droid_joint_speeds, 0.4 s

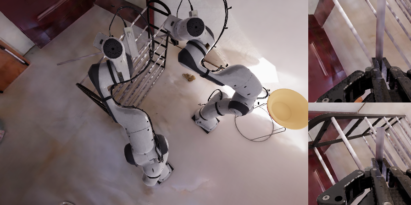R joints 3 -26 10 -94 -20 101 -56, 479 -257 723, 58 -28 -77, -70 32 -64, 12. L joints 21 5 -48 -65 5 108 -93, 612 45 728, 58 -26 -77, -70 32 -63, 11. Camera 46 272 1456, 24 -22 -95, -68 -73 0

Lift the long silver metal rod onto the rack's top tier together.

[0.00, -0.10, -0.03, -0.28, 0.00, 0.18, 0.05, 1.00, 0.06, -0.13, 0.04, -0.31, -0.16, 0.22, 0.07, 1.00]
